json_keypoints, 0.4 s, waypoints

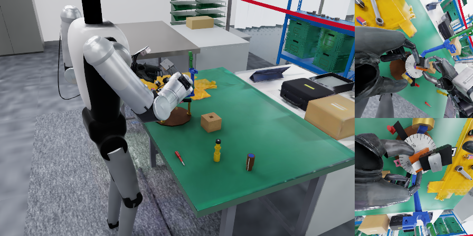R 401 15 167, -24 58 -78, 92 40 1, 40, tips 75 130 70, 41 141 146, 26 99 68, 2 107 72, -20 113 68. L 333 86 212, 15 -95 -28, -98 -11 -14, 50, tips 56 -118 101, 4 -142 151, -8 -97 68, -29 -99 69, -49 -97 67. Camera -161 -1176 768, 38 77 -51, 90 -44 0
{"right": {"points": [430.0, -54.0, 260.7, 373.7, 3.2, 166.6, 428.6, 27.0, 167.2], "thumb": [74.6, 130.0, 69.7], "index": [41.1, 140.7, 146.1], "middle": [25.9, 99.5, 68.3], "ring": [1.6, 106.8, 71.6], "little": [-20.5, 113.1, 67.7]}, "left": {"points": [315.4, 200.2, 245.4, 298.9, 82.3, 207.4, 367.7, 90.3, 217.2], "thumb": [56.2, -118.0, 100.6], "index": [4.4, -141.5, 151.2], "middle": [-8.4, -96.6, 67.7], "ring": [-29.4, -99.3, 69.3], "little": [-49.2, -97.3, 67.4]}}

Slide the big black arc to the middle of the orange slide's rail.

{"right": {"points": [429.8, -53.8, 260.7, 391.8, 11.3, 166.8, 410.1, 19.2, 167.0], "thumb": [74.8, 129.9, 69.8], "index": [41.1, 140.5, 146.0], "middle": [25.9, 99.4, 68.5], "ring": [1.6, 106.9, 71.4]}, "left": {"points": [322.4, 195.0, 240.6, 303.8, 76.6, 202.5, 377.5, 85.4, 213.1], "thumb": [56.1, -118.1, 100.4], "index": [4.4, -141.3, 151.1], "little": [-49.2, -97.4, 67.3]}}
